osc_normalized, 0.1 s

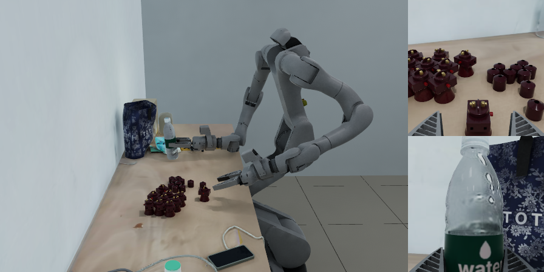R 506 -194 98, 100 0 5, 0 -100 1, 60. L 324 288 90, 84 -33 -43, -37 -93 0, 71. Camera 552 1782 853, -10 -93 -34, -99 11 0

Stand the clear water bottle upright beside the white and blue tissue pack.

[-0.006, -0.002, -0.016, 0.000, 0.000, 0.000, 0.30, 0.000, 0.000, 0.000, 0.000, 0.000, 0.000, -0.17]
